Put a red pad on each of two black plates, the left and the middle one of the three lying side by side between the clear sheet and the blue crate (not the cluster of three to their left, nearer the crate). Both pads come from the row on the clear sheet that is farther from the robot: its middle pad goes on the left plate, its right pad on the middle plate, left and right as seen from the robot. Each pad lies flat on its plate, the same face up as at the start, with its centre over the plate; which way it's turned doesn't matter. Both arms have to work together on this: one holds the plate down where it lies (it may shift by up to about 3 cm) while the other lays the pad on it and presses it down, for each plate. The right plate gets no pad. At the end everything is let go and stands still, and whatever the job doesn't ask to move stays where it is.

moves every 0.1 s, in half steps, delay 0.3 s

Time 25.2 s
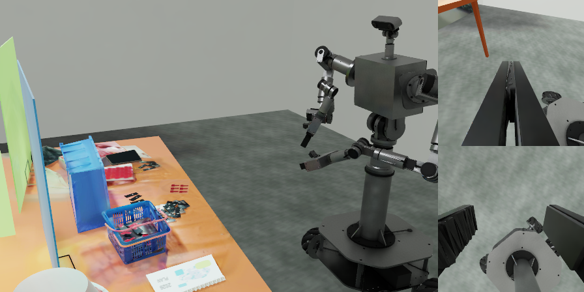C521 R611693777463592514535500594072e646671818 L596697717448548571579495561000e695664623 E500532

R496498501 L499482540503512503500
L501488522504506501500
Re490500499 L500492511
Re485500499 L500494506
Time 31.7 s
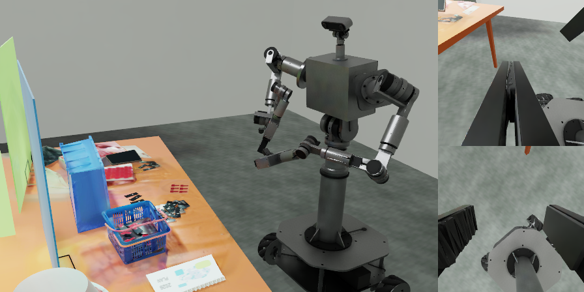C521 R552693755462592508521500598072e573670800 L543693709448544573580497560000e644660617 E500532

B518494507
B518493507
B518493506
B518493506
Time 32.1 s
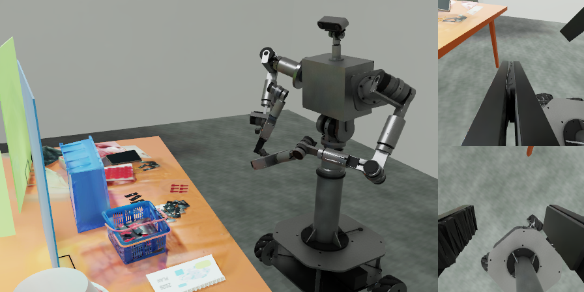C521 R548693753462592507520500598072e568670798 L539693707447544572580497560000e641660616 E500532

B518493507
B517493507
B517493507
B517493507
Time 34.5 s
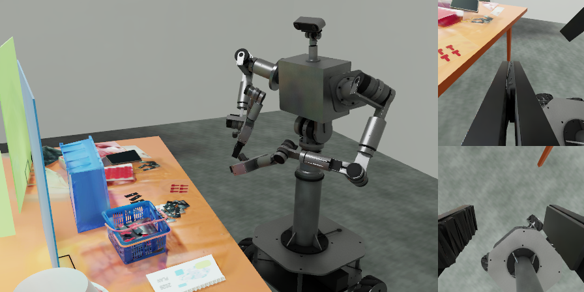C521 R520693738462592504512500599072e537670785 L515693692441544568575497566000e624660610 E500532

B518494507
B518494507
B517493507
B517493507
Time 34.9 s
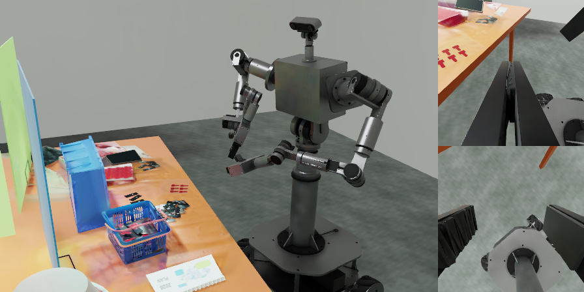C521 R515693736462592504511500599072e531670783 L511693689440544567574497568000e621660608 E500532

B517493506
B518493506
B518493507
B518493507
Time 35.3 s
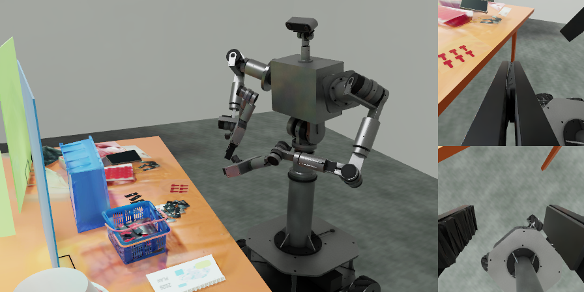C521 R511693733461592503510500600072e526670780 L507693686440544566573497569000e618660607 E500532

B518493507
B518493507
B517493506
B517493506
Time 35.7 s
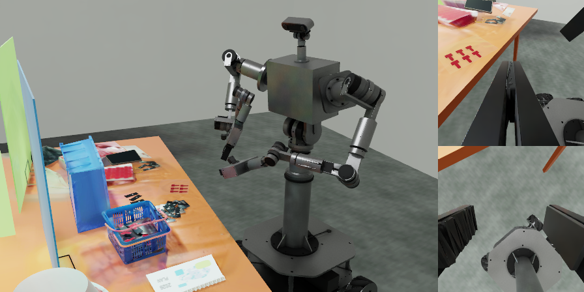C521 R506693730461592503508500600072e521670778 L503693684439544565572497569000e615660606 E500532

B517493506
B518494507
B518494507
B518493507
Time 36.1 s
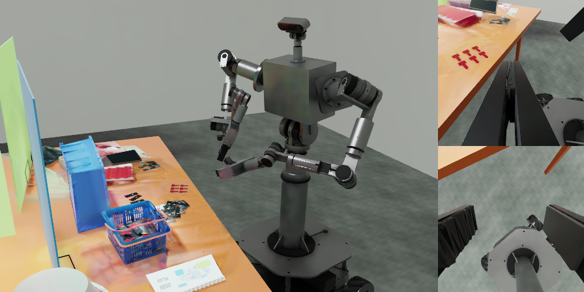C521 R502693728461592502507500600072e516670775 L499693681438544565571497570000e612660605 E500532

B518493507
B518493506
B518494506
B517494506
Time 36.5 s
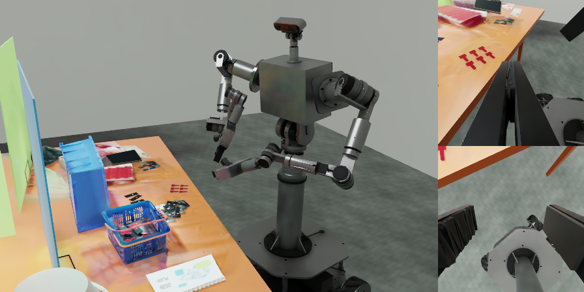C521 R497693725461592502506500600072e511670773 L496693678437544564570497571000e610660603 E500532

B517494507
B517494507
B518494507
B518494507
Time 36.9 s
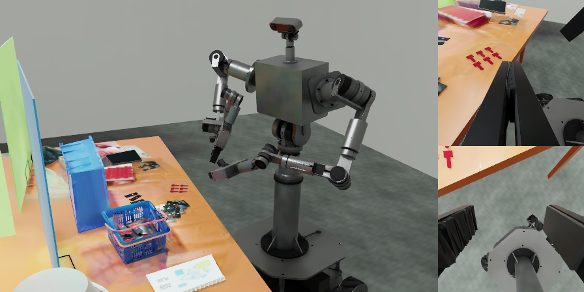C521 R493693722461592501505500600072e506670770 L492693675436544563569497572000e607660602 E500532

B518494507
B518494507
B518494506
B518494506
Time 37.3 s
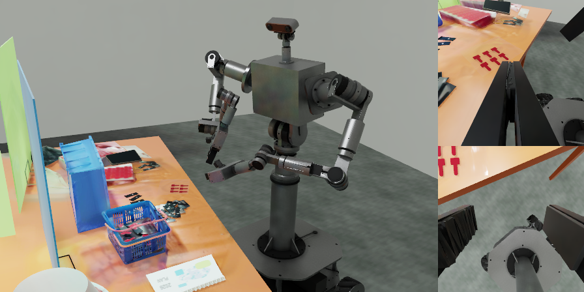C521 R489693719461592501503500600072e501670767 L488693672435544562568497573000e604660600 E500532

B518494506
B518494507
B518494507
B518495507
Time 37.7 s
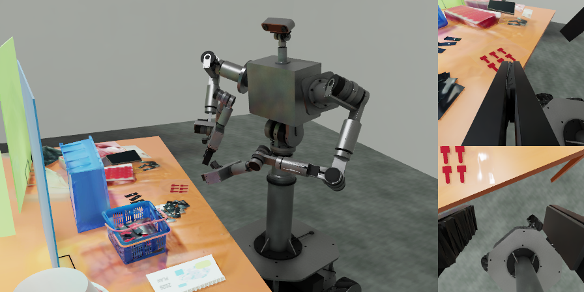C521 R485693716461592500502500600072e497670765 L485693670435544561567497574000e602660599 E500532

B518495507
B518495506
B518495506
B518495507
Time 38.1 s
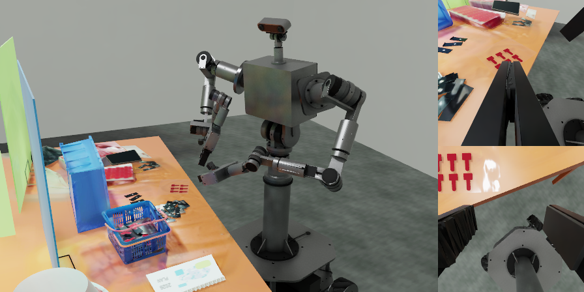C521 R480693713461592500501500600072e491670762 L481693666434544561566497575000e599660598 E500532

B518495507
B518495507
B518495507
B518495507
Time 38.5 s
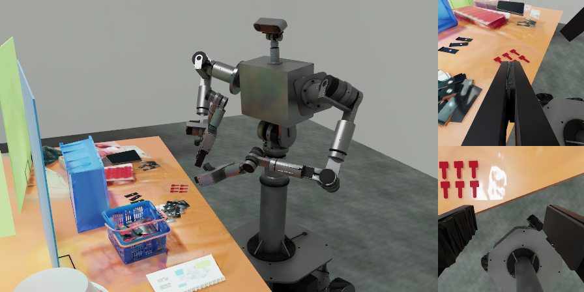C521 R476693710461592499499500600072e487670759 L477693663433544560565497576000e596660596 E500532

B518495506
B518495506
B518495507
B518495507
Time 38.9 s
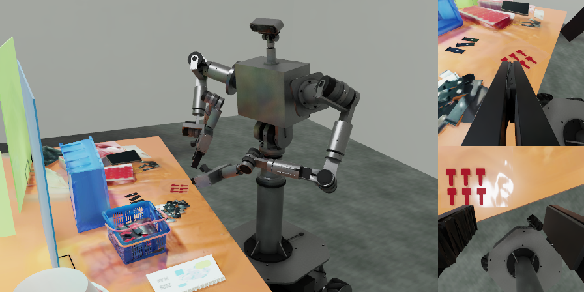C521 R472693707461592499498500600072e482670756 L474693660432544559564497577000e593660595 E500532

B518495507
B518495506
B519495506
B519495506
